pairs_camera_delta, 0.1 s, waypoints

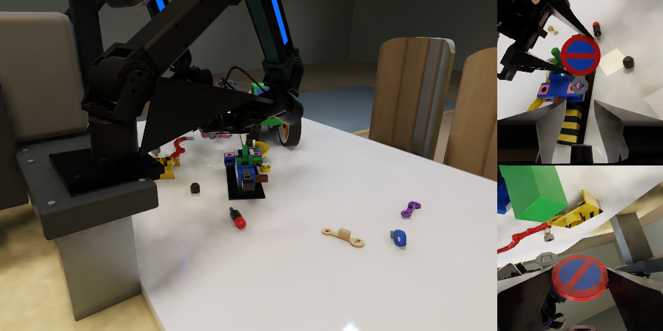R -86 -84 878, -83 31 47, -49 3 -87, 51. L -110 -106 946, 47 73 -50, -87 49 -9, 31. Camera 383, 0 -93 -37

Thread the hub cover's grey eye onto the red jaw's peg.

R: position x=+0 y=+0 z=+0 rotation rx=+0.0 ry=-0.1 rz=-0.7 grip=-11 | L: position x=+1 y=-3 z=-1 rotation rx=+0.6 ry=+0.4 rz=+0.1 grip=-1
